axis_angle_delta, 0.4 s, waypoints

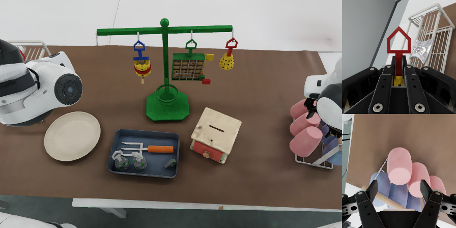R 353 -472 204, -4 -18 -98, 91 40 -11, 78. L 461 494 337, 52 77 -38, 33 -59 -74, 12. Camera -14 -2 856, 52 2 -85, 3 -100 0

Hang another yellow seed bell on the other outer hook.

right position: 0.0 0.0 0.0; rotation: 0.43 -0.09 -0.90 0.1; gripper: 7.8
left position: 3.1 -8.4 0.1; rotation: -0.12 -0.94 -0.33 30.9; gripper: 0.0
